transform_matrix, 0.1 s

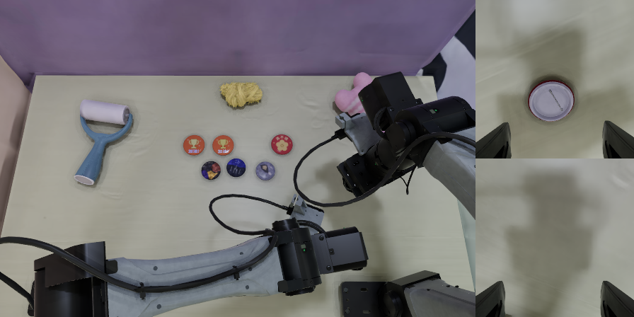R 227 -241 124, 0 1 -100, 47 -88 -1, 67. L 78 -101 75, 3 -11 -99, -36 -93 9, 64. Camera 63 -12 744, 30 1 -95, 1 -100 -1
right matrix: 0.880 0.474 -0.002 0.227 0.474 -0.880 0.006 -0.241 0.001 -0.006 -1.000 0.124; gripper: 0.067
left matrix: 0.931 -0.364 0.033 0.078 -0.358 -0.927 -0.112 -0.101 0.072 0.093 -0.993 0.075; gripper: 0.064

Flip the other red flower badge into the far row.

right matrix: 0.880 0.474 -0.002 0.226 0.474 -0.880 0.006 -0.241 0.001 -0.006 -1.000 0.124; gripper: 0.068
left matrix: 0.940 -0.339 0.028 0.075 -0.334 -0.937 -0.103 -0.108 0.062 0.088 -0.994 0.062; gripper: 0.066
